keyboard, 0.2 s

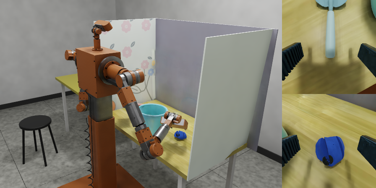R 253 815 1574, 35 63 69, 91 -7 -40, 88. L -60 849 1838, 37 93 1, 11 -4 -99, 88. Camera 905, 0 34 94, 100 0 0

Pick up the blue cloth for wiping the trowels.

R> d4 f18 s7 k4 q3 j5
